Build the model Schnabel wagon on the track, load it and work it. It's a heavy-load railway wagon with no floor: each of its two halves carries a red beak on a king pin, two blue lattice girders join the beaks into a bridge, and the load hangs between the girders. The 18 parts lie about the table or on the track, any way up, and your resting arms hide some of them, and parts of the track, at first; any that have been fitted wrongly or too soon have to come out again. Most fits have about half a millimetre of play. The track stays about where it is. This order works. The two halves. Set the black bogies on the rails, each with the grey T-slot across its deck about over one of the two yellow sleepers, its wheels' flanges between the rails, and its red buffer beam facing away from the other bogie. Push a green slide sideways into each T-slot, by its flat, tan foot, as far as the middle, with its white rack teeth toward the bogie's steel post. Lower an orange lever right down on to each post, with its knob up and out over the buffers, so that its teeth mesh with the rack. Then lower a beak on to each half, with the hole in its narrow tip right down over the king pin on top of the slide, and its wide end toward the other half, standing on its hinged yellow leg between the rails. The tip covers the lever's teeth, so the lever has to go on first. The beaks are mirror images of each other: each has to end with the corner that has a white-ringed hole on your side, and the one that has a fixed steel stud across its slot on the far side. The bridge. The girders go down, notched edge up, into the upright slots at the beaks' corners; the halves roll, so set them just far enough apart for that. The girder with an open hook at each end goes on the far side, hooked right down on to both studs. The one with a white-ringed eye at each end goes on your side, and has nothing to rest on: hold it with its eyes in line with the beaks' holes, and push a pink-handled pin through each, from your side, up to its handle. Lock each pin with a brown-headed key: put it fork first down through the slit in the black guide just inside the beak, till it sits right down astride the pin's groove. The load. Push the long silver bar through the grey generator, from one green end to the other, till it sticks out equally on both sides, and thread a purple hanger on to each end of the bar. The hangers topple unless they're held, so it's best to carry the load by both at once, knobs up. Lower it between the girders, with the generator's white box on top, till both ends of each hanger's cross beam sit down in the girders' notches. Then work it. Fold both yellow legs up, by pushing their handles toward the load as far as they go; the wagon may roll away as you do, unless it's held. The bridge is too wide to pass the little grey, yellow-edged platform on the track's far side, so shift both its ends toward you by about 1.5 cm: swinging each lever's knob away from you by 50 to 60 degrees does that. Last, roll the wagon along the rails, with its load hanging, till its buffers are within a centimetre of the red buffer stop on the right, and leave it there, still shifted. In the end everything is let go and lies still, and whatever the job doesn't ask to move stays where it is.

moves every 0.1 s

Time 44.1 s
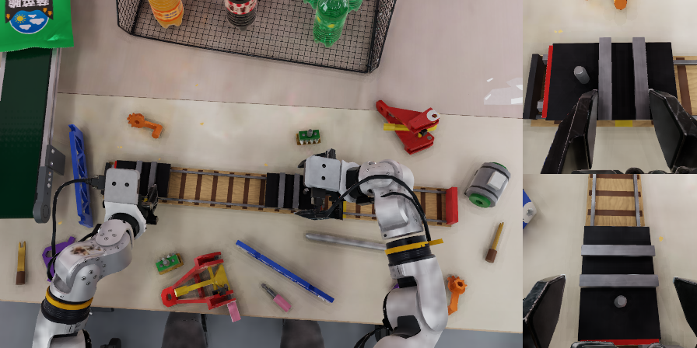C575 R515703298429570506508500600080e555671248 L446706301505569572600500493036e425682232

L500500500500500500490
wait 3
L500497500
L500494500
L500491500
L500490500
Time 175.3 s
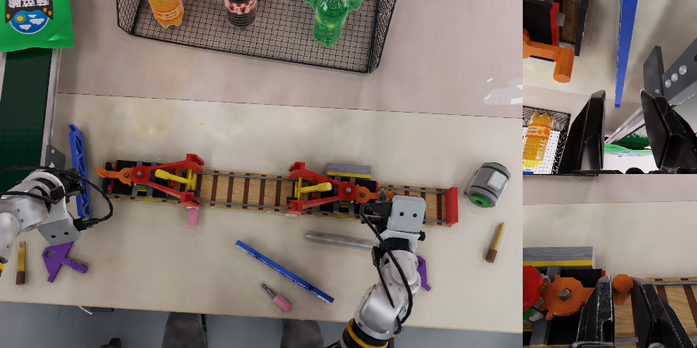C575 R555701298508549587599502490012e532695222 L416696303494587549402505479024e413640239

R498500500
R498500500500499500518
R499500500500500500518
R500500500500500500514
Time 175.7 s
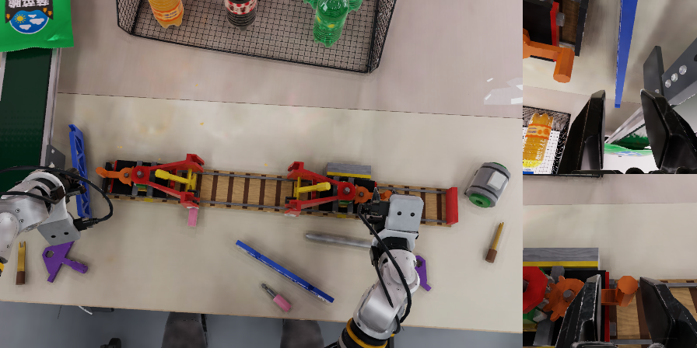C575 R554701298506549587600502492027e532695222 L416696303494587549402505479024e413640239

R502501499
R503500499
R503501499
R502501499
R501496492
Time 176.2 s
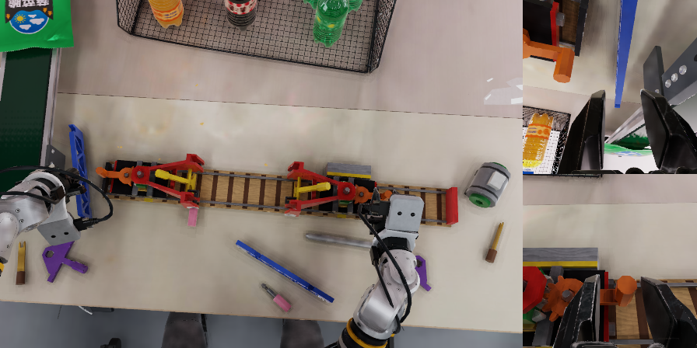C575 R554701298506549587600502492029e532695222 L416696303494587549402505479024e413640239

R500490484
R499484479
R499482479
R499488486
